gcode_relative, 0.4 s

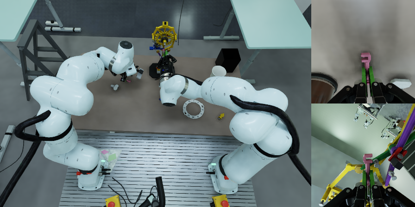R 602 -23 231, 100 4 1, -3 81 -58, 8. L 549 252 16, 2 17 -99, -99 17 1, 7. Camera -143 27 1050, 44 0 -90, 3 -100 1

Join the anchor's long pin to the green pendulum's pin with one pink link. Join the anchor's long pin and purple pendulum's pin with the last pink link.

T1 G91 G1 X-0.2 Y2.9 Z7.8 A7.3 B0.5 C0.1 S0.3
T2 G91 G1 X0.0 Y0.0 Z0.0 A0.0 B0.0 C0.0 S0.5
